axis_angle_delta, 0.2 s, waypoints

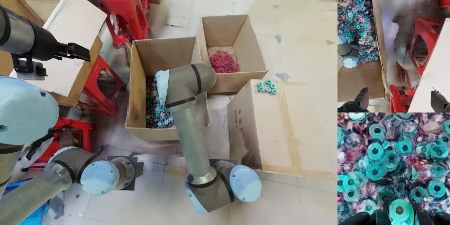R 567 40 85, -8 -14 -99, -85 53 0, 29. L 375 325 796, 45 2 -89, 2 100 3, 87. Camera 68 5 1151, 33 2 -94, 3 -100 -1

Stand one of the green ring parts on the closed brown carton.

right position: 0.1 0.2 2.3; rotation: -0.28 0.82 0.50 0.1; gripper: 0.0
